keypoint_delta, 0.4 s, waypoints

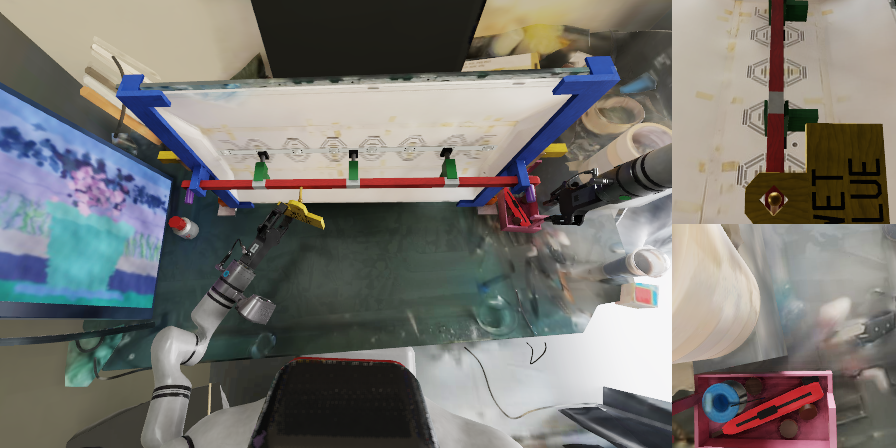R 433 583 237, -2 99 13, -10 13 -99, 29. L -150 568 235, 54 0 84, 0 100 0, 53. Camera 750, -6 94 35, 100 6 0

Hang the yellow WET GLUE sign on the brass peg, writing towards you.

R500500500499500495500499504 L501500506500460500500543500
